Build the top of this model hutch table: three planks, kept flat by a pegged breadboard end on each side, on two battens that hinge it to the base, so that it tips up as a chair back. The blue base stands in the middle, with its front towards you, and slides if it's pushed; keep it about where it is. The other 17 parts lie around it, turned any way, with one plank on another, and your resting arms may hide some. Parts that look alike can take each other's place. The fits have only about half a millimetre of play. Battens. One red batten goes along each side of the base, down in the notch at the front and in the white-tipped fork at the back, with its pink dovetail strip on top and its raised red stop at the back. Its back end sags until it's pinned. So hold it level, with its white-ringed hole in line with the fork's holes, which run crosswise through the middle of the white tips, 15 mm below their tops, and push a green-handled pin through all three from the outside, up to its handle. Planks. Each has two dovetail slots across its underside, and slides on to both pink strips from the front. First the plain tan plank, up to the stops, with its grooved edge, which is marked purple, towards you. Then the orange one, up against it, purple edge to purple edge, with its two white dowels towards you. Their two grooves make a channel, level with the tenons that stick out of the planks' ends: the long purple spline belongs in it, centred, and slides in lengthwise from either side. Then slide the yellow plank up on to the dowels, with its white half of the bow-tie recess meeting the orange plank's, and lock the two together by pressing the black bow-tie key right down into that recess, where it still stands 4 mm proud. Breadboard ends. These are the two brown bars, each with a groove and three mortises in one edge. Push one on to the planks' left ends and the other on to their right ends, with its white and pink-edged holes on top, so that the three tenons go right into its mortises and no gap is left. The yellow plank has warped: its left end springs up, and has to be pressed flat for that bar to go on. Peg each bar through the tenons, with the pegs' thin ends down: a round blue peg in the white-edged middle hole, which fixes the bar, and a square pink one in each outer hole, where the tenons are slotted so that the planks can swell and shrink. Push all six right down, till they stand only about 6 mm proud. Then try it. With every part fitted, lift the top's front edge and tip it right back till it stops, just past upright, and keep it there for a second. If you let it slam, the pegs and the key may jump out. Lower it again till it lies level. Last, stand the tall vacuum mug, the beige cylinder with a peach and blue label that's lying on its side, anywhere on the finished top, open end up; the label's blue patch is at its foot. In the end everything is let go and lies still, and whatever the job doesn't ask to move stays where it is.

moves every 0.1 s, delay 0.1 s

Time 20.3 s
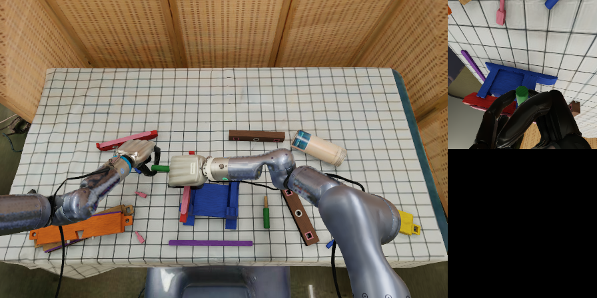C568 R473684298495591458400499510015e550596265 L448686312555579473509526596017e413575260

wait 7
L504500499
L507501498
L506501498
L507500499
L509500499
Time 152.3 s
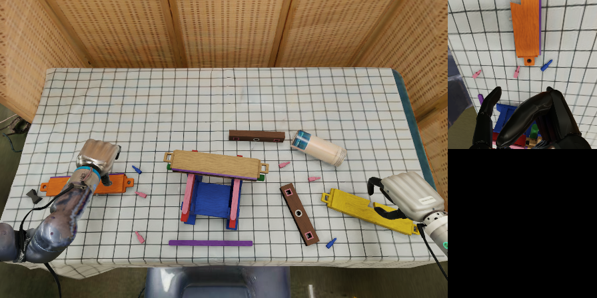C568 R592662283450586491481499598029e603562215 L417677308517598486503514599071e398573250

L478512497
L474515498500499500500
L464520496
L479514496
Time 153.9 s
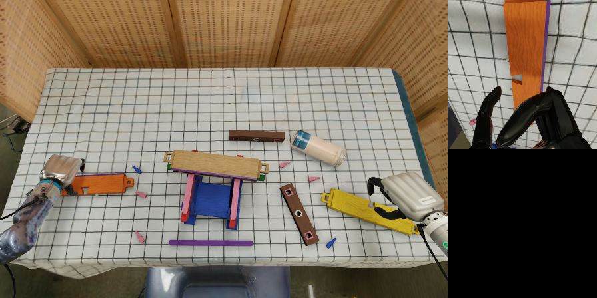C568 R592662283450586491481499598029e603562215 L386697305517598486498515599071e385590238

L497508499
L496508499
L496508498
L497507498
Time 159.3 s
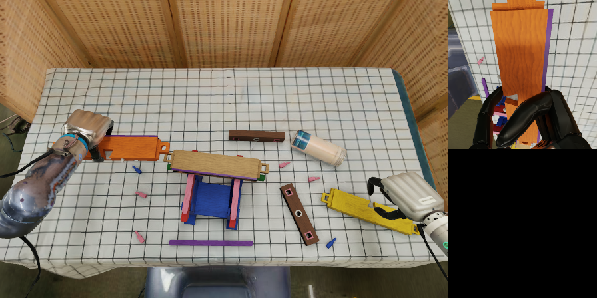C568 R592662283450586491481499598030e603562215 L424653316517597485504515599063e411549247

L537495492500503500490
L526496496
L523498492e517496505
L526500487e521498506
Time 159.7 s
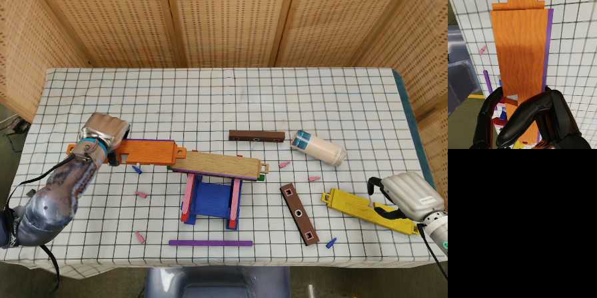C568 R592662283450586491481499598030e603562215 L435652313517597485505515599063e417548250

L534502483500503501490
L522501490
L520503488
L522505483501501500490
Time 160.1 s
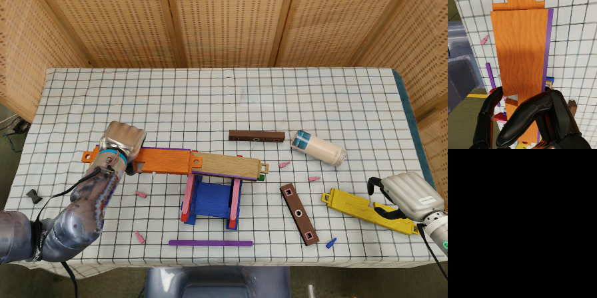C568 R592662283450586491481499598030e603562215 L445653307516597484507515599063e424548252

L531508477
L519505486
L518506485
L520507481500501501490
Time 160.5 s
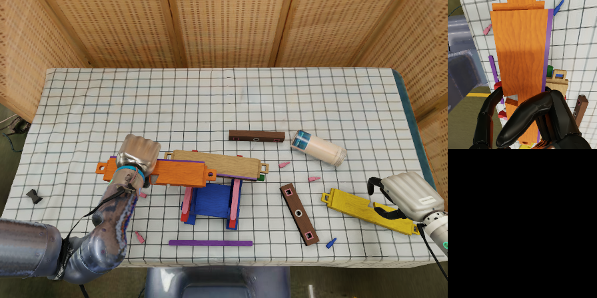C568 R592662283450586491481499598030e603562215 L454655300516597485508514599063e432551256

L528511475499503501490
L517507485
L516508484501502500490
L519509480
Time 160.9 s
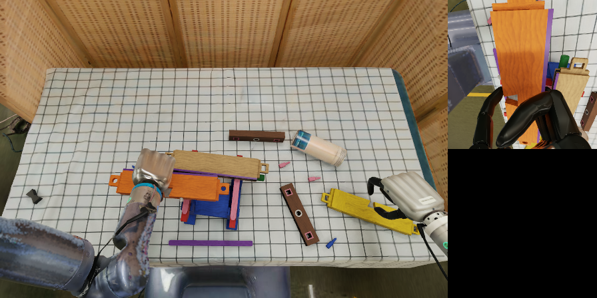C568 R592662283450586491481499598030e603562215 L462659293516597484509514599063e442555259

L525513473500503501490
L515508483
L514509483
L518511480
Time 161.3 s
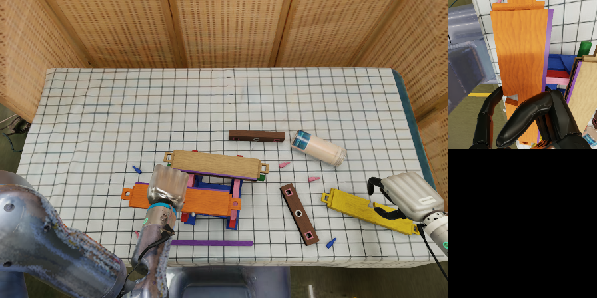C568 R592662283450586491481499598030e603562215 L469663284515598484511515598063e453562260

L524515474500502500490
L515509484
L513509484
L515510483501501501490
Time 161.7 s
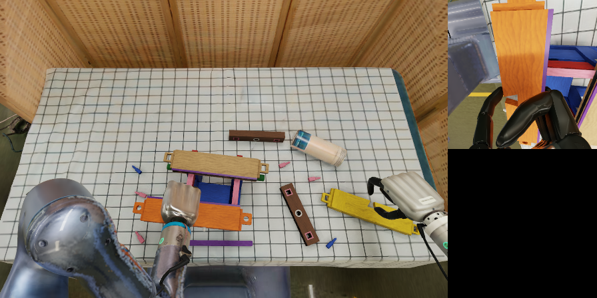C568 R592662283450586491481499598030e603562215 L476668277515597483512515598063e462568259

L517512480
L513509485
L508505491
L506506495
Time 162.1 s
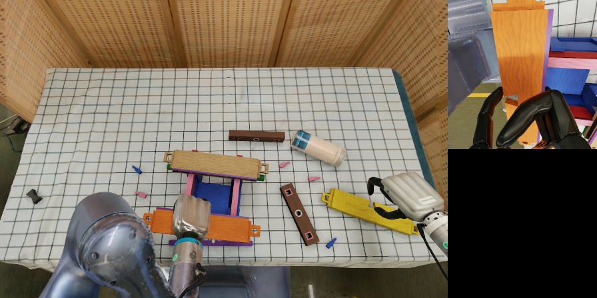C568 R592662283450586491481499598030e603562215 L482672270514597483513515598063e471575256

L504507497
L504508496
L504506498
L503505499
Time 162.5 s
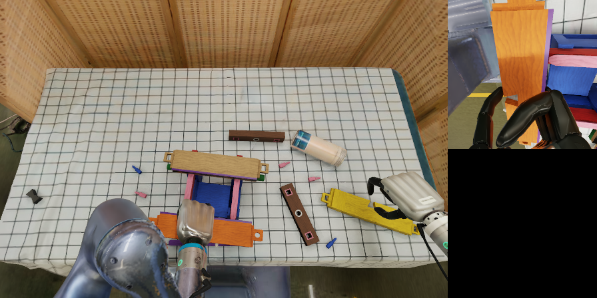C568 R592662283450586491481499598030e603562215 L483675268514597483513515598063e474578255

L503504499
L501505500501501500490
L501506500e499508502
L500506499
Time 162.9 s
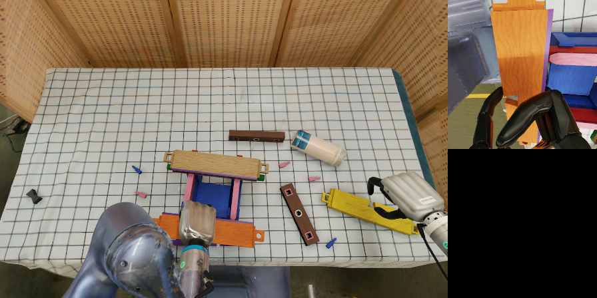C568 R592662283450586491481499598030e603562215 L484676268514598484514514598063e475580254

L500505497
L500505497
L500505497
L500505497
L500505497
L500505497
L500505497
L500505497
L500505497
L500505497
L500505497
L500505497
L500502500
L501499502498501500490
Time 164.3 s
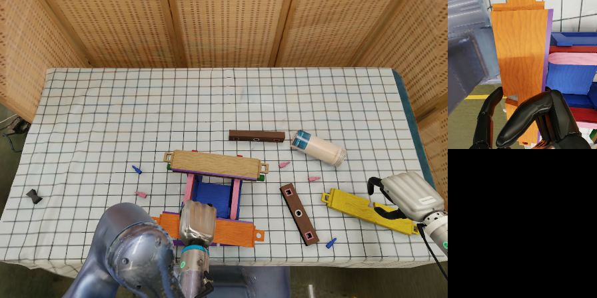C568 R592662283450586491481499598030e603562215 L484676269514598485515513598063e474580255

L501499504
L501500506
L501500506
L501500506
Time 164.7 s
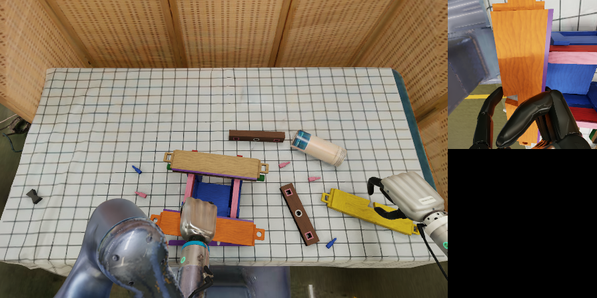C568 R592662283450586491481499598030e603562215 L484676270514598483515515598063e473579256

L500500504
L500500503
hold
hold
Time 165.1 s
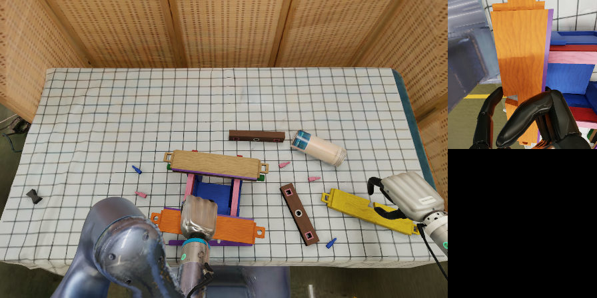C568 R592662283450586491481499598030e603562215 L484676271514598483515515598063e472578256

hold
L500500504
L500500507
L501499509
L501499508
L500499506
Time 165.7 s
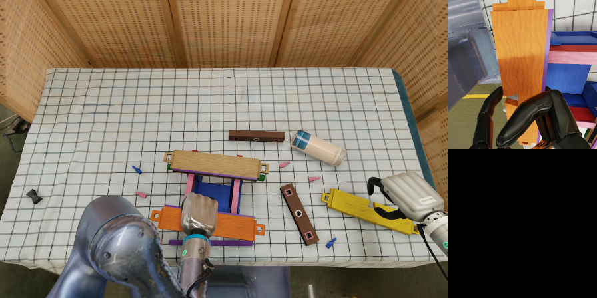C568 R592662283450586491481499598030e603562215 L485676273514598483515515598063e471578257

L500499504
hold
hold
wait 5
L500500500500500500515
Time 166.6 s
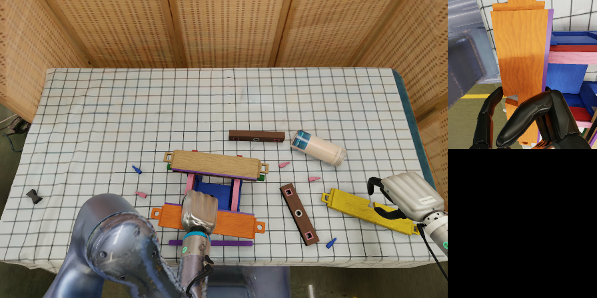C568 R592662283450586491481499598030e603562215 L485676274514598483515515598063e470577257

L500500500500500500515
L500500500500500500510
hold
hold
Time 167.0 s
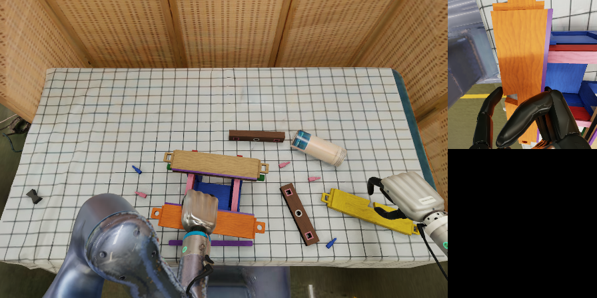C568 R592662283450586491481499598030e603562215 L485676274514598483515515598066e470577257

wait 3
L500495499
L499489498
L501486499
L502485500
L502491500
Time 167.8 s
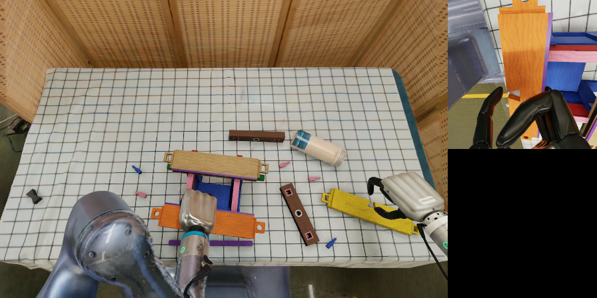C568 R592662283450586491481499598030e603562215 L484672274514598483515515598066e469574257

L502496500
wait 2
L502500499
L502500499
hold
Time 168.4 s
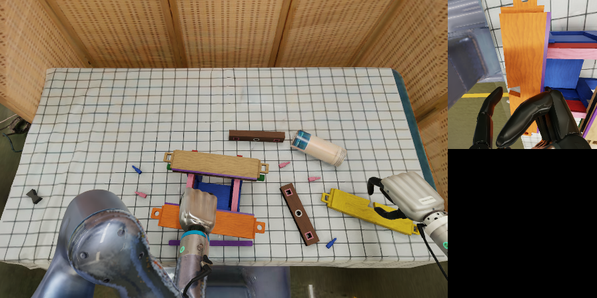C568 R592662283450586491481499598030e603562215 L484670274514598483515515598066e469572257

hold
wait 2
L504497506499502496516
L508494512498505493516
L510494521499508489509
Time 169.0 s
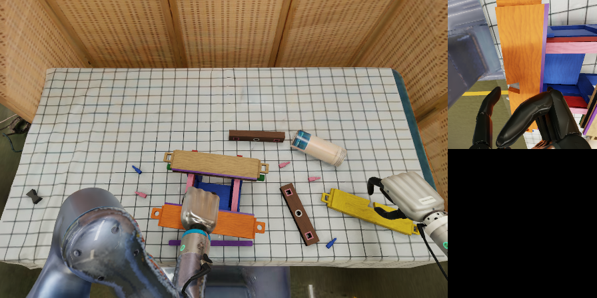C568 R592662283450586491481499598030e603562215 L487670275517597482519515597075e466571258

L513497524499510485500
L510498521501510485500
L507497517502510485500
L505498509504510486500
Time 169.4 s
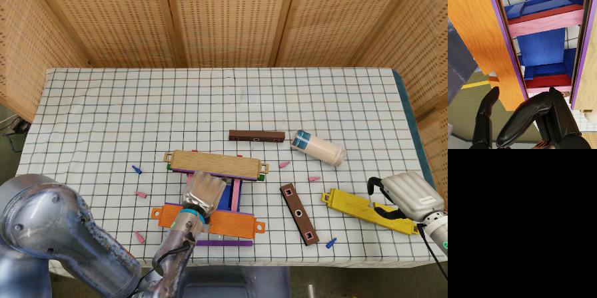C568 R592662283450586491481499598030e603562215 L494668284537590478538507592078e449571263

L503498504505510486500
L501499494507510487500
L498499488509509488500
L496501478511508489500
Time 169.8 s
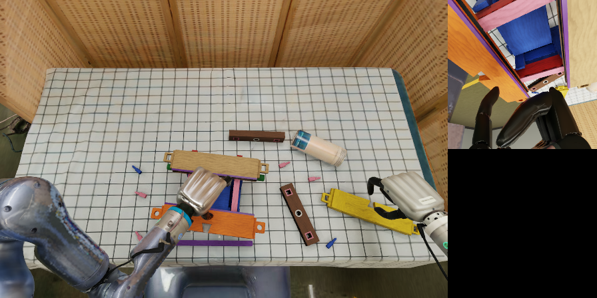C568 R592662283450586491481499598030e603562215 L495666283551584481551488585078e438582265

L494503472513508489500
L494512467512507491500
L493519467511506494500
L496514477506504496500e485542486
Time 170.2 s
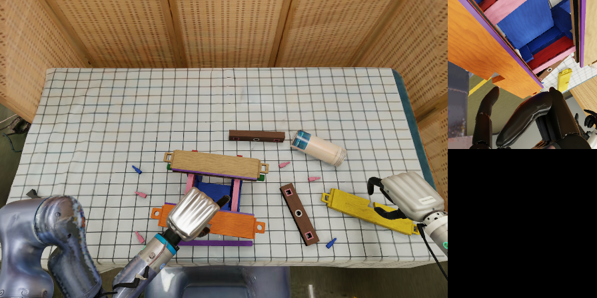C568 R592662283450586491481499598030e603562215 L494668274558581490556468576078e435601264

L499512490e481521490
L499514499
L500512501
L501507501
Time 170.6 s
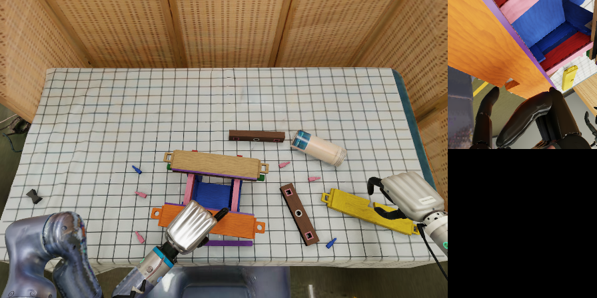C568 R592662283450586491481499598030e603562215 L493674270560579492557464574078e430611260

L499504504e491500499
L499502506e489498499
L499500509
L500499510
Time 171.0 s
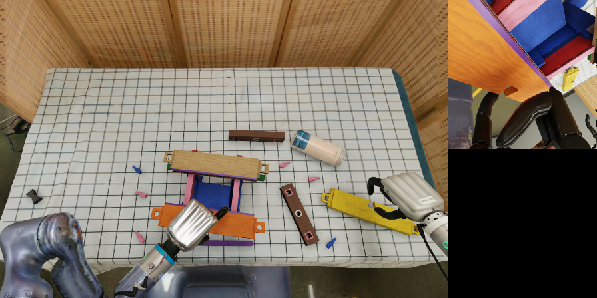C568 R592662283450586491481499598030e603562215 L493675272560579491557464574078e428611260

L500499510
L500498510
L500498510
L500498511
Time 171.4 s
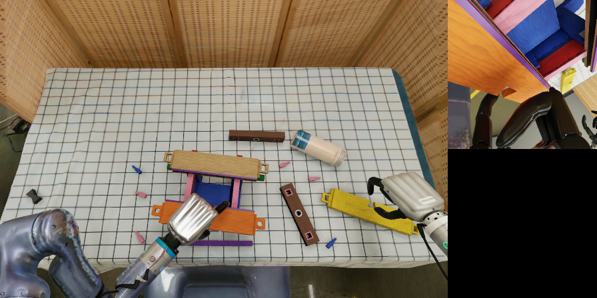C568 R592662283450586491481499598030e603562215 L494675275560579491557465574078e428609261

L501499512
L501499514
L501499517
L501499521
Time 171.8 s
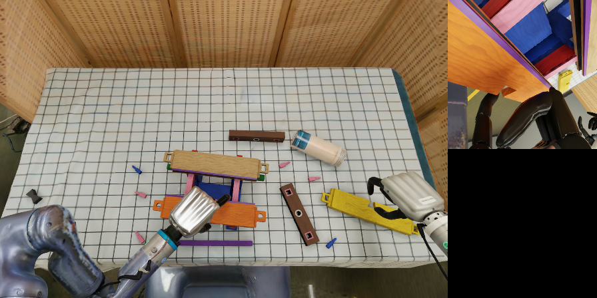C568 R592662283450586491481499598030e603562215 L494674279560579491557465574079e428606262

L502499524
L502498525
L500498518
L500499514
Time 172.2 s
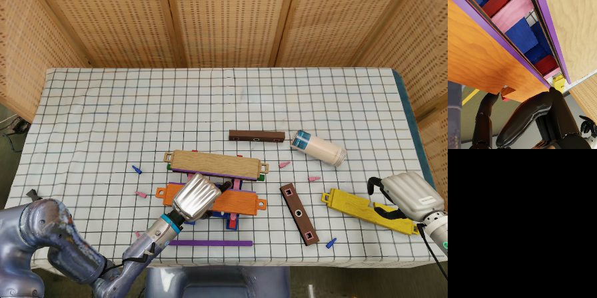C568 R592662283450586491481499598030e603562215 L495674287560579491557465574079e429601263

L501499513
L500499513
L500499511
L500499510
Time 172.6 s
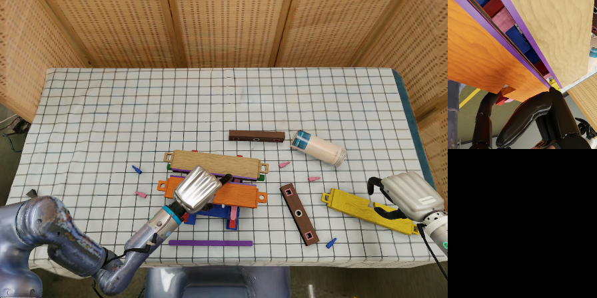C568 R592662283450586491481499598030e603562215 L496674292560579491557465574079e429599264

L500499507
L500499507
L501499507
L500499507
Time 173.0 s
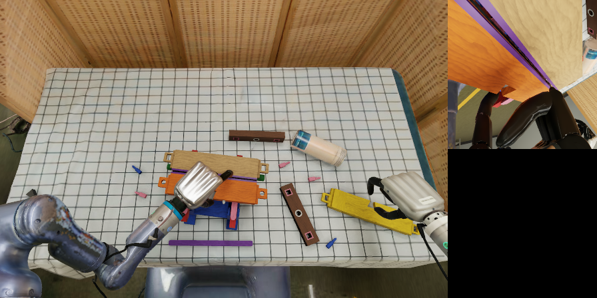C568 R592662283450586491481499598030e603562215 L496674295560579491557465574079e429598264

L500499506
L500499506
L499499506
L499499505
